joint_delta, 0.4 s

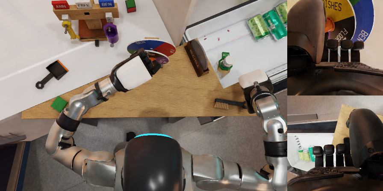R joints 23 -82 -38 -19 -25 -12 61, 215 -343 54, -25 4 -97, 96 9 -25, 32, tips -64 76 186, -70 127 191, -56 85 122, -74 95 116, -93 101 109. L joints -25 57 -13 -21 57 -30 9, 323 2 122, 48 -60 -64, -1 73 -69, 23, tips -24 -74 194, -26 -118 200, -29 -83 134, -49 -87 131, -70 -93 128. Camera 81 27 878, 18 0 -98, -1 -100 0

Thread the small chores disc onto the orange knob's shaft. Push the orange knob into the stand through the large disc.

R500500500500500500500506t500501500i500500500 L457491479552513479519484t500500500i500500500
